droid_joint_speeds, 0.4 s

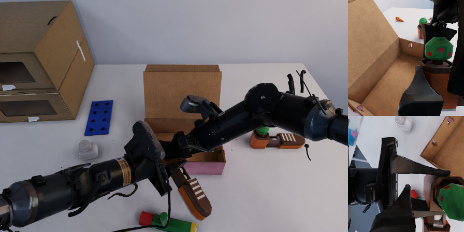R joints 30 92 -67 55 51 -29, 264 25 157, 0 72 -70, 50 -61 -62, 71. L joints -38 79 -30 44 -26 -20, 263 32 144, 51 -75 -42, -85 -49 -16, 44. Camera 10 31 575, 65 1 -76, -1 -100 -1

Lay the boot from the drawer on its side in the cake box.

[-0.24, -0.24, 0.02, -0.10, 0.24, 0.04, 0.27, -0.05, -0.04, -0.05, -0.05, 0.18, -0.07, 0.67]
